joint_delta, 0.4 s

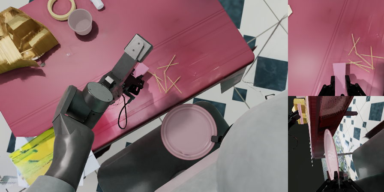R joints -10 9 -40 -5 85 -4 79, 84 -121 -45, 64 70 -31, -22 -23 -95, 2. L joints -19 23 63 -78 -7 31 -24, 338 -26 41, 17 -54 -82, -95 -30 0, 22. Camera 118 89 1017, 16 -10 -98, -54 -84 0

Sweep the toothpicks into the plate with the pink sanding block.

R501499500501500499501498 L520473501489501528536489
